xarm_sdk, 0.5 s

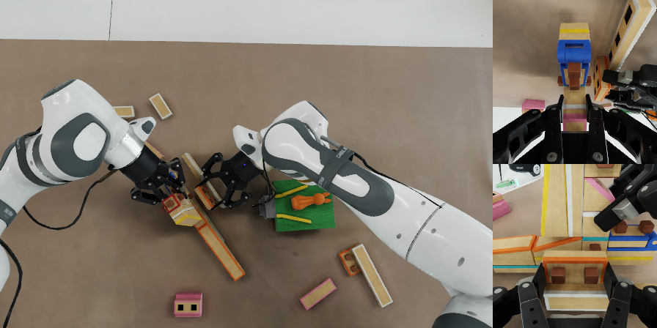R 488 84 52, -54 74 -41, 81 59 0, 63. L 482 151 91, -52 -49 -70, 58 -81 13, 32. Camera 452 1 864, 15 -2 -99, 0 -100 2
right.set_servo_cartesian([488.5, 84.4, 52.1, 180.0, -65.9, 126.3])
right.set_gripper_position(615)
left.set_servo_cartesian([482.2, 150.6, 91.0, 169.3, 44.3, 28.1])
left.set_gripper_position(308)

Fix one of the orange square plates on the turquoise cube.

right.set_servo_cartesian([490.5, 91.2, 51.6, 180.1, -67.7, 125.0])
right.set_gripper_position(222)
left.set_servo_cartesian([482.3, 149.7, 89.9, 169.6, 44.6, 28.2])
left.set_gripper_position(0)
